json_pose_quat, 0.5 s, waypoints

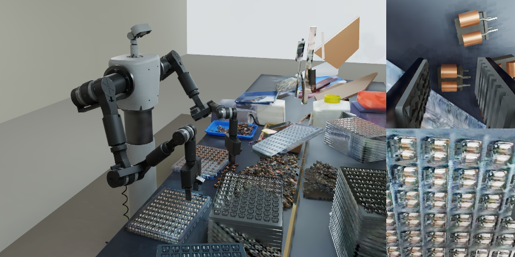R 490 -439 97, 4 -1 -100, 0 -100 1, 80. L 541 69 32, 0 -1 -100, 57 -82 0, 29. Camera 945 -1677 874, -32 88 -34, 94 34 0
{"right": {"position": [0.490, -0.439, 0.097], "rotation": [0.004, 1.000, -0.002, 0.019], "gripper": 0.080}, "left": {"position": [0.541, 0.069, 0.032], "rotation": [0.003, 0.953, 0.302, -0.003], "gripper": 0.029}}

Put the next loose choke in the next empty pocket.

{"left": {"position": [0.538, 0.070, 0.018], "rotation": [0.003, 0.952, 0.306, -0.003], "gripper": 0.027}}
